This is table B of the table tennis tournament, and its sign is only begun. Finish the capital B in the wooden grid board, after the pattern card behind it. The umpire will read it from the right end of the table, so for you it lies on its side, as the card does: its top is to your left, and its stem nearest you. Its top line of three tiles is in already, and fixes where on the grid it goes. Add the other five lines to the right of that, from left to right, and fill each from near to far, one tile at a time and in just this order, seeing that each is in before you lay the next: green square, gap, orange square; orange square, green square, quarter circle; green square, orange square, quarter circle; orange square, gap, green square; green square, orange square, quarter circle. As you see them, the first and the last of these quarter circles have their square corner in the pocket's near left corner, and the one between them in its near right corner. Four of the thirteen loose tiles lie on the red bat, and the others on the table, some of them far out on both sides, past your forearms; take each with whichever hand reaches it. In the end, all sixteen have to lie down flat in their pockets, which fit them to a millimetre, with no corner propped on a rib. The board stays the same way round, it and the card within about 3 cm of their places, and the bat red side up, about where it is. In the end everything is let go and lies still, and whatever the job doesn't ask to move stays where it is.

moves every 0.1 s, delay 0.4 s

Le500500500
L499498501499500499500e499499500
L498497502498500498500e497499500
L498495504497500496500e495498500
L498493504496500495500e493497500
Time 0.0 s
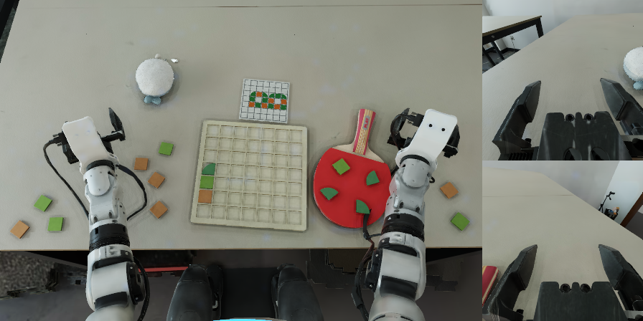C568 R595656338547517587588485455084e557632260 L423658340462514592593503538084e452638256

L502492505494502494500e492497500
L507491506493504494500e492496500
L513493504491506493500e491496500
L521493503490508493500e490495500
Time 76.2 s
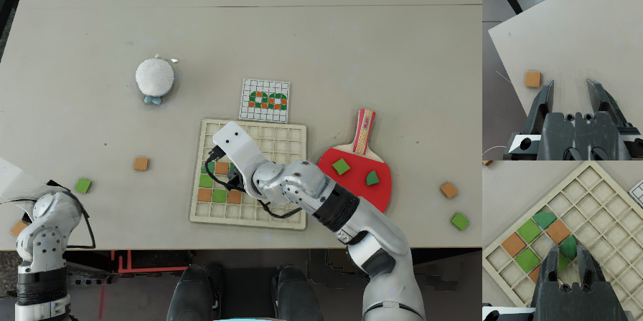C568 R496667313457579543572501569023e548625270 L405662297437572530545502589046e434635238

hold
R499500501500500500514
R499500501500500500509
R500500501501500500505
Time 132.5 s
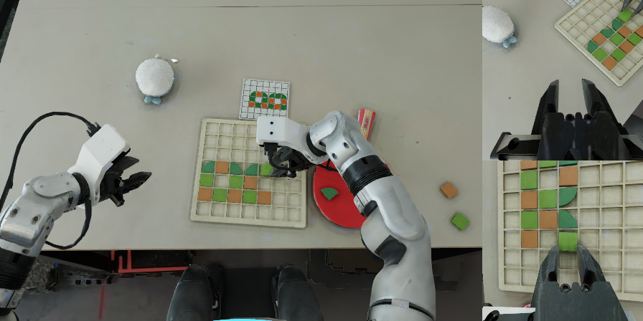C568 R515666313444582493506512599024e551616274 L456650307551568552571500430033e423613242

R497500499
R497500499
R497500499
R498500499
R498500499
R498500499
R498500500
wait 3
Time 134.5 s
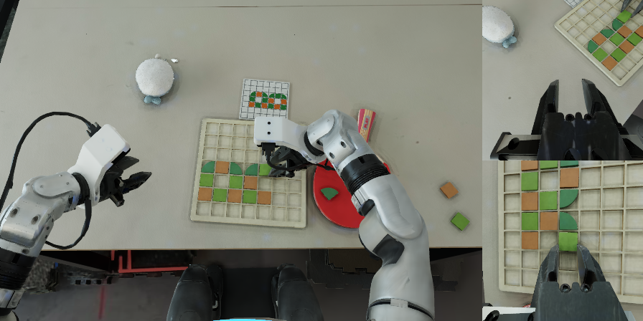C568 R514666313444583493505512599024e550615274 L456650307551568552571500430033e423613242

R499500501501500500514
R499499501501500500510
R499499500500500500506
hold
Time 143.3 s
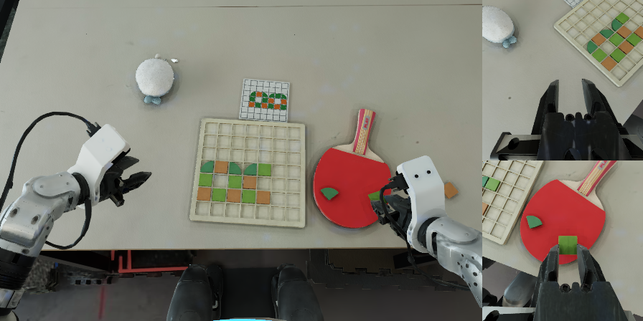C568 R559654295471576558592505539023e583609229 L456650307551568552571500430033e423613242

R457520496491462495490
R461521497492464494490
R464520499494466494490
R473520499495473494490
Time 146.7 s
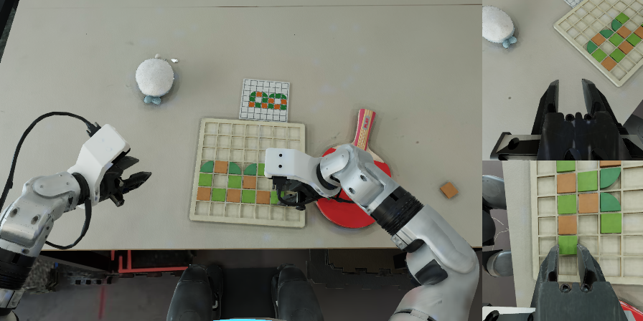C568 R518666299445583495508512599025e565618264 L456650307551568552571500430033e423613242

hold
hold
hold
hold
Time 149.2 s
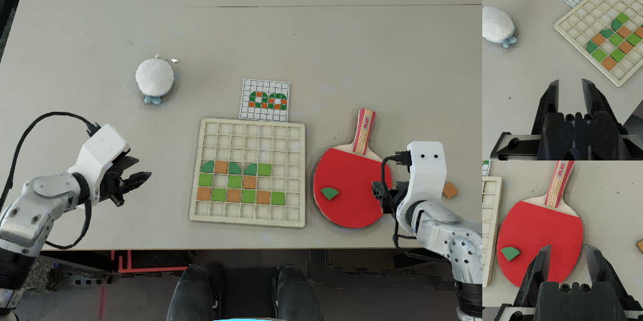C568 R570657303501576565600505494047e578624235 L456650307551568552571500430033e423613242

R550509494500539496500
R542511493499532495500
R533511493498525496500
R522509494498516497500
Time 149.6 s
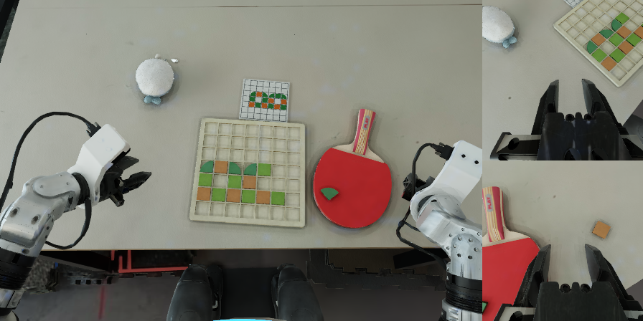C568 R587659304535574558584504446047e574630237 L456650307551568552571500430033e423613242

R514506495499510497500
R507503496499504498500
R503501498
R502499499
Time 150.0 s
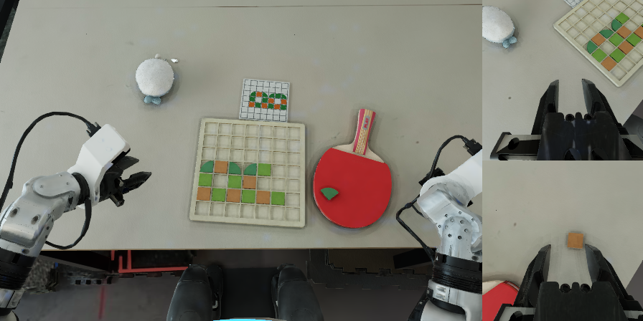C568 R600662304555572542559502419047e570632242 L456650307551568552571500430033e423613242

R502498499
R502498499
R502498499
R502499499
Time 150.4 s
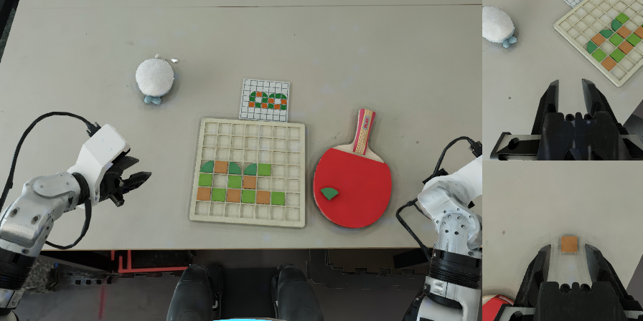C568 R602663304558572538554501416047e570632244 L456650307551568552571500430033e423613242

R502498499
R501498499
R501498499
R501498499
R501498499
R501498499
R502501499499500498492
R502505499499500498492
R503510498499501498495
R502513498
R502513498
R502513497
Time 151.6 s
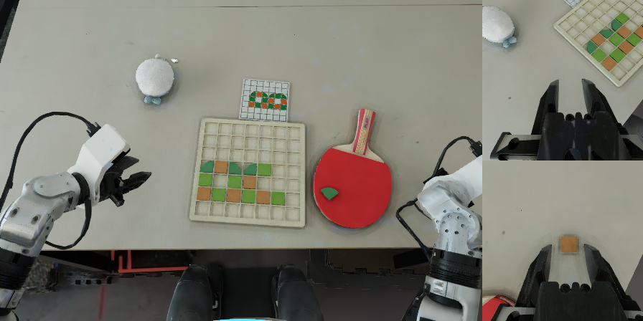C568 R602663303558572537553501415042e569632244 L456650307551568552571500430033e423613242

R501511497
R501509498
R501506498
R501505498
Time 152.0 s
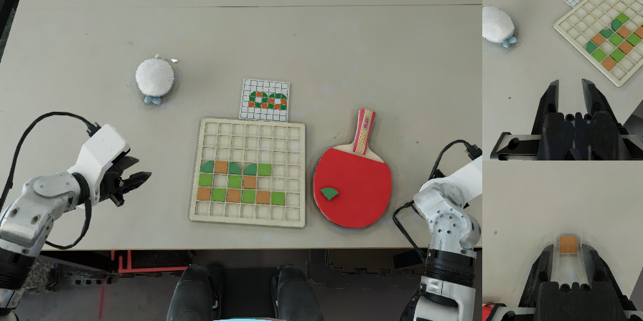C568 R603667303559572536552500415039e569633244 L456650307551568552571500430033e423613242

R500504498499500499472
R499504498499500499472
R499504497498499500484
R498504498498499500489
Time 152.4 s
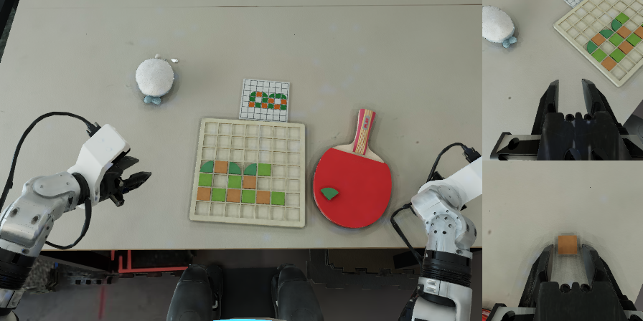C568 R603669303560571536552500414039e568634243 L456650307551568552571500430033e423613242

R498504498498499500489
R499504497498499500489
R493495498498495501490
R489486499498491501490
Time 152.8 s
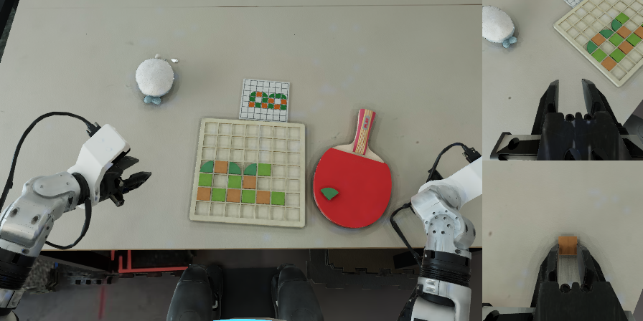C568 R603669304560571537551501414023e568634243 L456650307551568552571500430033e423613242

R477478501499480501490
R469475503500472502490
R458479504499464503490
R453483506499460504490
R451488505498459503490
R451491504498459503490
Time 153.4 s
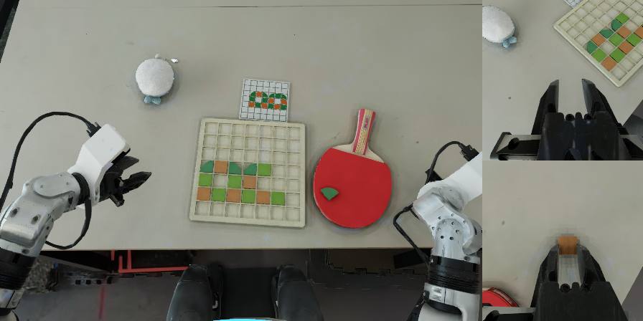C568 R599665303554572543562500422023e570632241 L456650307551568552571500430033e423613242

R450495502496460503490
R451498501495460503490
R453501499495460502490
R454501499496460501490
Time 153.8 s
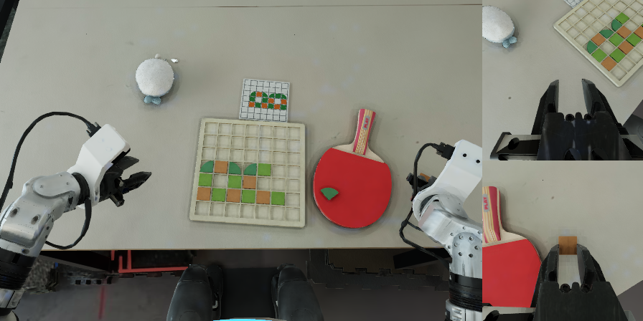C568 R585658305528574562590502457023e575627236 L456650307551568552571500430033e423613242

R454503499495461500490
R455504499495461500490
R456506498495461500490
R459508497494462499490
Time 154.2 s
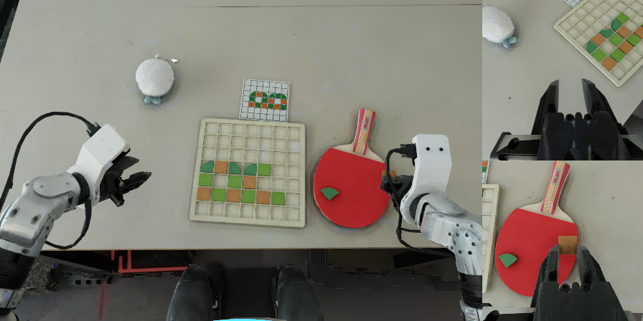C568 R567656305493576564600505504023e579621237 L456650307551568552571500430033e423613242

R459510497494462498490
R461512496494462497490
R461515495494462497490
R461515496494462496490
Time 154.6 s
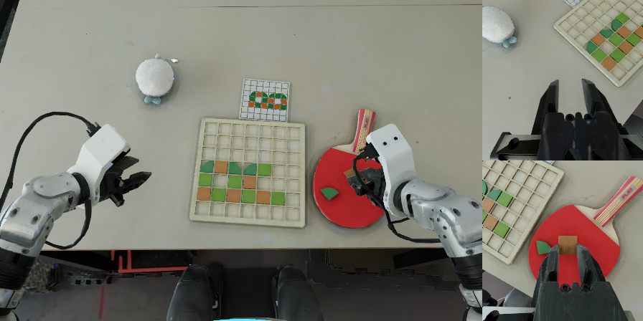C568 R550655306464578551586507550023e579616244 L456650307551568552571500430033e423613242

R464516497495463496490
R467517497496465496490
R476517498497473496490
R482515499498479497490
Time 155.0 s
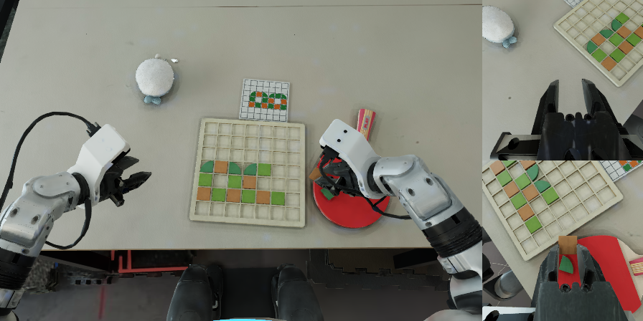C568 R534657306446580526554509584023e574614255 L456650307551568552571500430033e423613242

R491511500499487498490
R495507500499492499490
R499502501500497499490
hold
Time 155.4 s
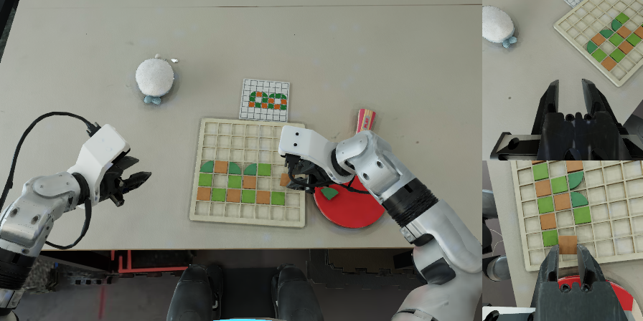C568 R522661305443582501518511598023e566615265 L456650307551568552571500430033e423613242

hold
R499498501
R499498501
hold
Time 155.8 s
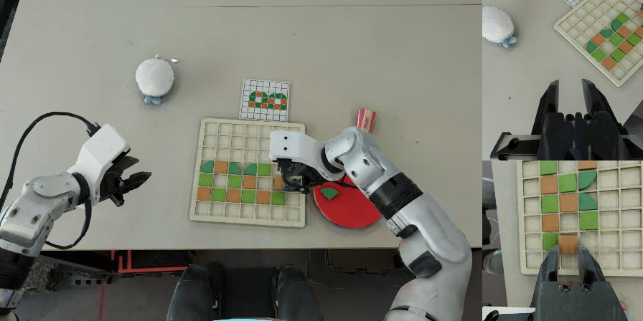C568 R520664305445583495509511599023e563616268 L456650307551568552571500430033e423613242

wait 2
R499501500
R498502500
R499504500
R499506500
R501509500
R501512499
R501508499
R501504499
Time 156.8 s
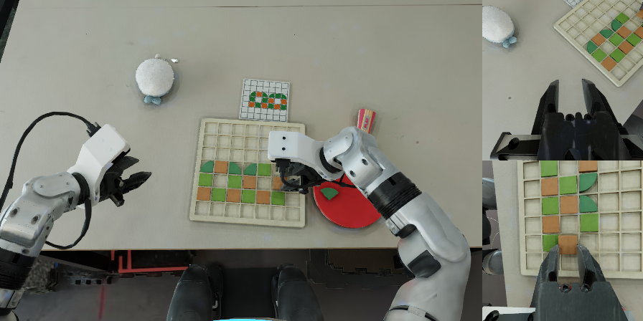C568 R520664305444583495508511599023e562616268 L456650307551568552571500430033e423613242

R501501499
R501502499
R501502499
R501502499
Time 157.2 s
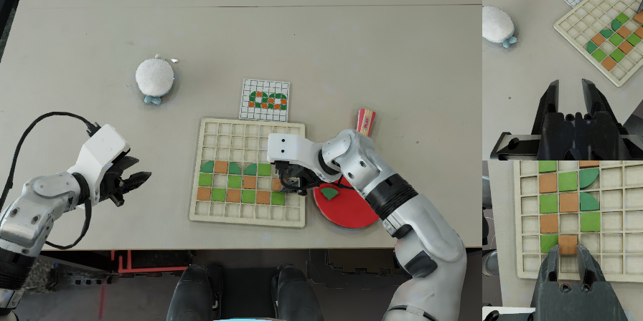C568 R520666305444583495508511599023e562617268 L456650307551568552571500430033e423613242

R501502499
R502502499
R502502499
R502502499
R502502499
R502502500
R502502500
R502502500
R501502499
hold
R499501501
R497502503
R497502504
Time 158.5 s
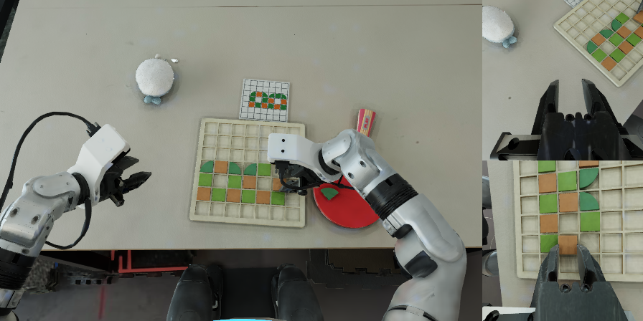C568 R520666305444583495508511599023e562617268 L456650307551568552571500430033e423613242

R498501504
R499501501
hold
R499500501500499500514
R499500501500499500510
R499501500500499500506
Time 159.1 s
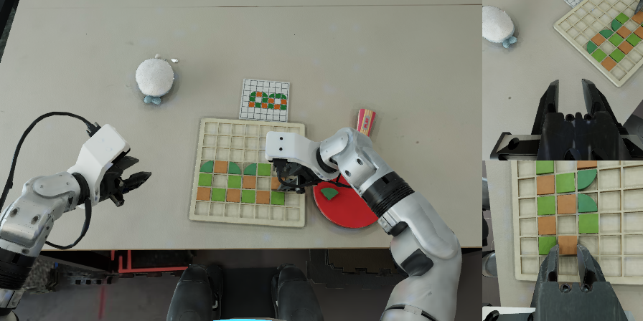C568 R519666306444583495508512599023e560617269 L456650307551568552571500430033e423613242

hold
hold
hold
hold
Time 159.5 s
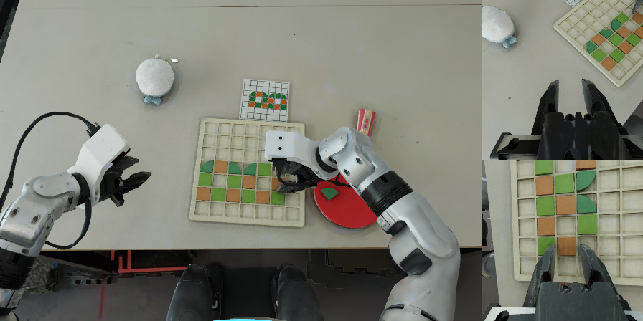C568 R519666306444583495508512599033e560617269 L456650307551568552571500430033e423613242

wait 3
R502491500
R505482499501501501500
R519473494504502505513
R530469490506503509513
R541476486509503512508
R541483486510502515500
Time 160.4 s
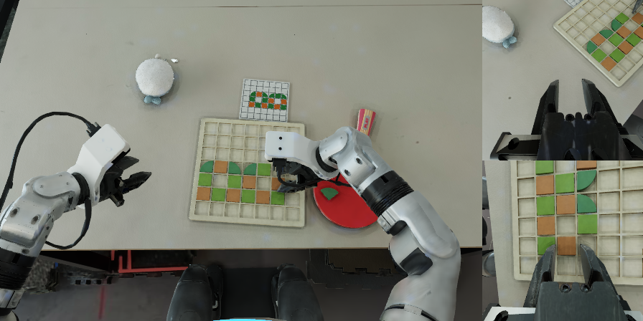C568 R519666306445583495508511599033e561616268 L456650307551568552571500430033e423613242

R535491489510502513500
R527494495510502511500
R517496499507501507500
R512497500505501505500
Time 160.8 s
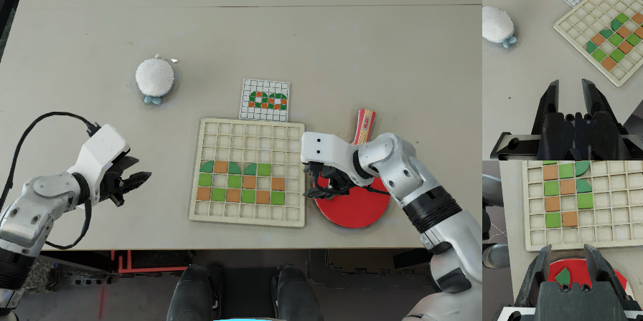C568 R532659303439579503512506599045e571613260 L456650307551568552571500430033e423613242

R507497500502501502500
R504499499
R504499500
R503499500
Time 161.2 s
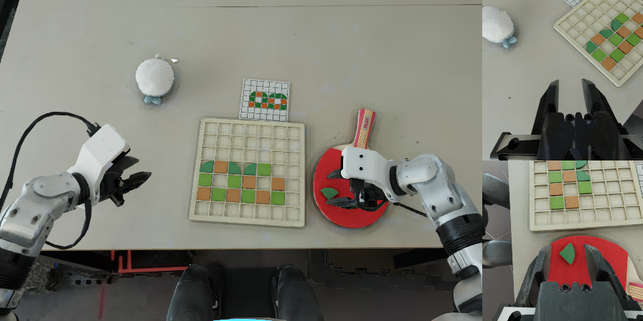C568 R541658300430571510513498599045e576614252 L456650307551568552571500430033e423613242

R503499500
R503499500
R503499500
R503499500
R502499500
R502499500
R502499500
R502499500
R502499500
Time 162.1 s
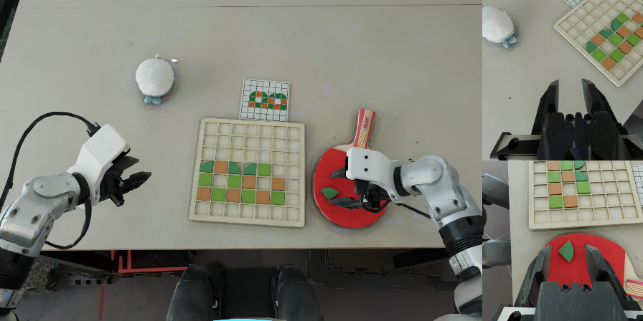C568 R542658300430570511513497599045e577614252 L456650307551568552571500430033e423613242

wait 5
R500504499500500500493
R500507499500500500493
R500511499500499500495
R499514499
R499515498
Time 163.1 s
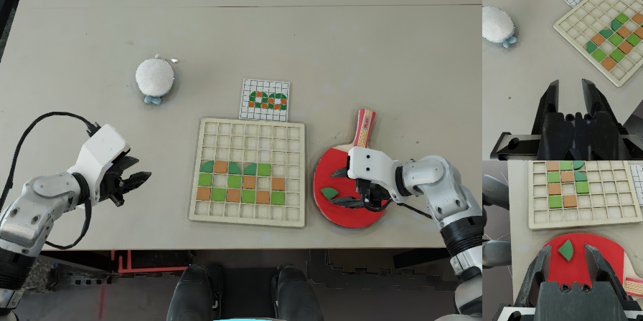C568 R542658300429570511514498599044e577614251 L456650307551568552571500430033e423613242

R499514498
R499511499
R499509499
R499507499
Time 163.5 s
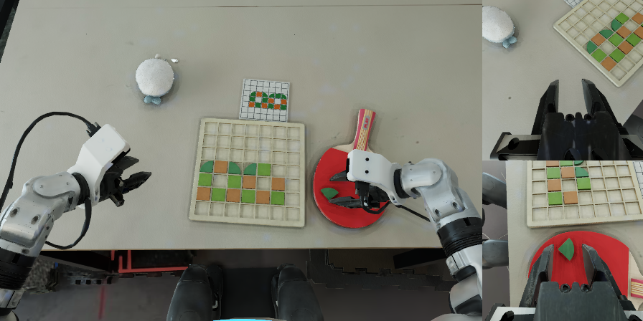C568 R542661300429569511514498599038e576616252 L456650307551568552571500430033e423613242

R498506499
R498504499500499500473
R498503499500499500473
R498503499500499499484
